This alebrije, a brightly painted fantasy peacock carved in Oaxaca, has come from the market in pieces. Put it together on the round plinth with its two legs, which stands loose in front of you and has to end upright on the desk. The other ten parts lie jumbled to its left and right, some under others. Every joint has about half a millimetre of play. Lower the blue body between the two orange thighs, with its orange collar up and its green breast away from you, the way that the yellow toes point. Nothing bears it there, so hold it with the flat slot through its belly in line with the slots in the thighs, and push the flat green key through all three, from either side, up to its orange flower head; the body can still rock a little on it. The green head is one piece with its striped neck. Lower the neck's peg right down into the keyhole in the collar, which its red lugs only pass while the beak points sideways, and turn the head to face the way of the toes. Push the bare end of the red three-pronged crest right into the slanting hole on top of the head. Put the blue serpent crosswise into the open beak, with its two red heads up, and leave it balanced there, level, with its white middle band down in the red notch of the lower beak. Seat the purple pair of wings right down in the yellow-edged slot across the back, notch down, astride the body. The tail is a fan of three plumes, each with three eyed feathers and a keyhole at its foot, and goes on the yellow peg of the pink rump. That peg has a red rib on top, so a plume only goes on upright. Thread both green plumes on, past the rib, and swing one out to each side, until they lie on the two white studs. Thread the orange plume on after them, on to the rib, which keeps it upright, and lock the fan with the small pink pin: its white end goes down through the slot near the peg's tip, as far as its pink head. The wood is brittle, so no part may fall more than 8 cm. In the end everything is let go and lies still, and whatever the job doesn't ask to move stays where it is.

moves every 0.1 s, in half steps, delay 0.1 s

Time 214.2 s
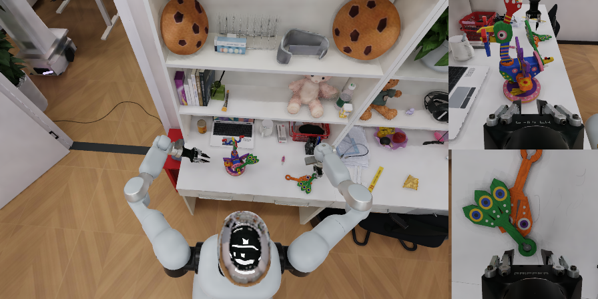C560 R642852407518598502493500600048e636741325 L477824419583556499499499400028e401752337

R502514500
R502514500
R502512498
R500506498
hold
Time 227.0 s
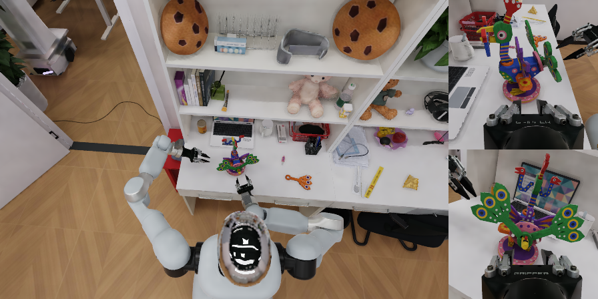C560 R524826393485545588593475528048e624783309 L477824419583556499499499400028e401752337

R546490490490486492500
R558502503484482491500
R565496513488488491500
R557498513488486491500
R563506513483484489500
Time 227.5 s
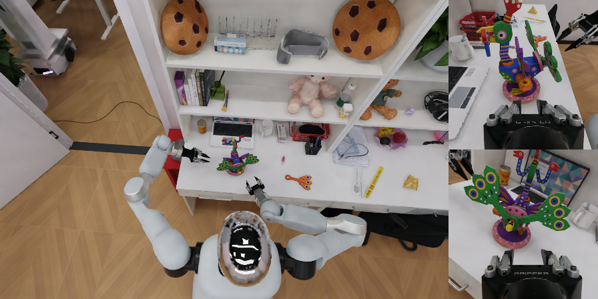C560 R537826390478558578586474544048e638768302 L477824419583556499499499400028e401752337

R561500519488490491500
R561502519488488491500
R567508517483482489500
R567502523489488488500e520442493
R565502521487490489500e514448497
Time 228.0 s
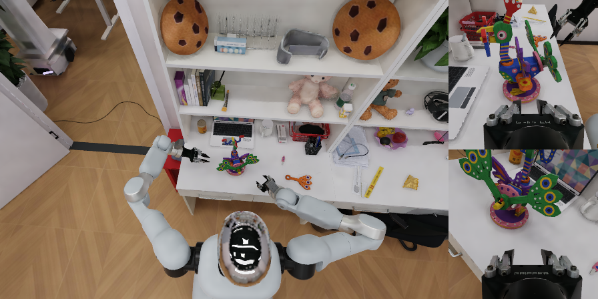C560 R552828393473571565576474560048e646753298 L477824419583556499499499400028e401752337

R565512513481484489500
R563504521488488491500
R565506521487488489500
R567510517483484487500
R563506519488490491500
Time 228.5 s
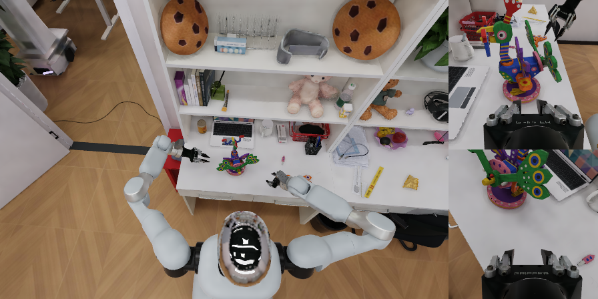C560 R566831395471582549563478574048e649743298 L477824419583556499499499400028e401752337

R563506519486490491500
R569512515481484489500e497470526
R559506521488488491500e495472526
R559506519487488489500
R563510515481482489500
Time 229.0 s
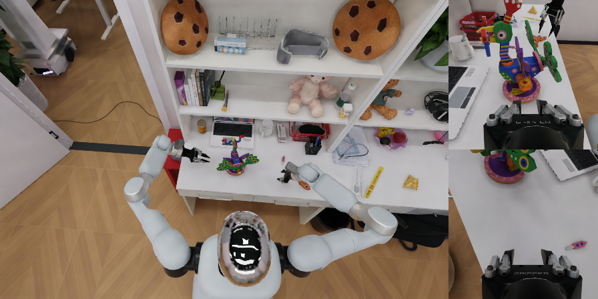C560 R581834398474591533551484584048e648738302 L477824419583556499499499400028e401752337

R555506519488488491500
R559508521488490491500
R559512513482484491500
R557508519486488491500
R545510518490490490500
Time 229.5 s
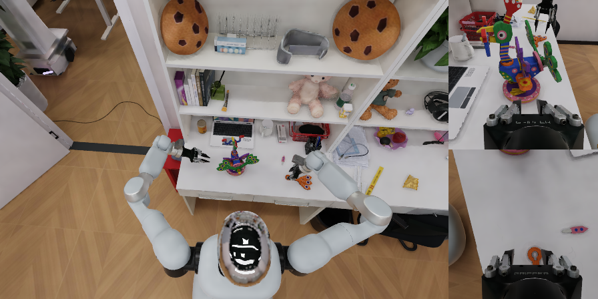C560 R596837401478596515537494593048e645735311 L477824419583556499499499400028e401752337

R537514512490490492500
R531512511492492494500
R526510509494494496500
R518506507496496496500
R510508506
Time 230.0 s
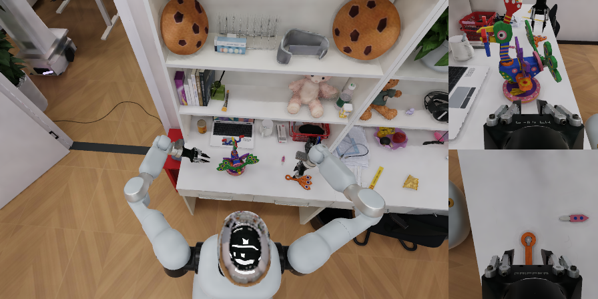C560 R604840403483598506530499595048e641734317 L477824419583556499499499400028e401752337

R500512504
R500516502498498500500
R500516500e491498514
R500514502
R500508502
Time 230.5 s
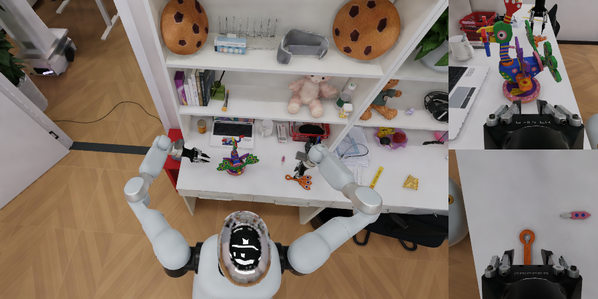C560 R605843404483598505529500596048e640735320 L477824419583556499499499400028e401752337

R498502502
hold
hold
R496502500
R496502500
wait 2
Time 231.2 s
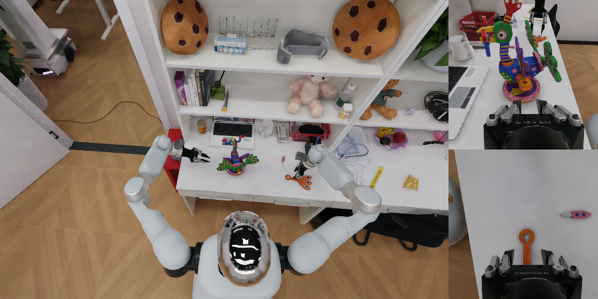C560 R605844404484599505529500596048e639735321 L477824419583556499499499400028e401752337

hold
R490516504
R480532507498500498500
R476536503
R482530505
R490524502
R492520502
